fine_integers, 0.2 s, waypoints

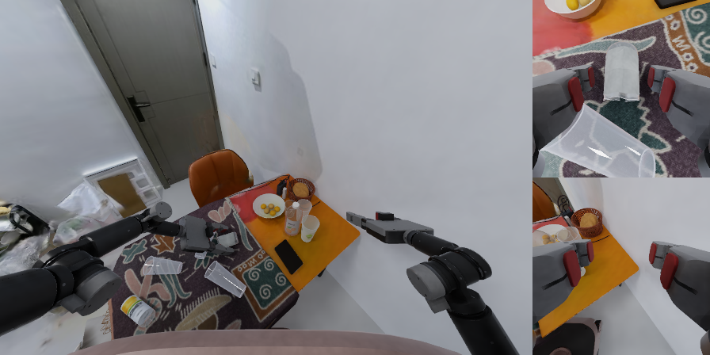R 534 -422 245, 74 -2 -67, -2 -100 1, 106. L 536 195 32, 29 -53 -80, -94 -32 -12, 106. Base. Camera 77 -1 899, 73 0 -68, 0 -100 0
53440,-42171,24529,28569,-305,12715,10600,53585,19510,3164,22053,-16428,8363,10600,0,0,0

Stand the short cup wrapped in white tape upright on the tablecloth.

53419,-42143,24515,28537,-211,12726,10600,53665,19431,2997,22019,-16410,8380,6572,-38,-1,5
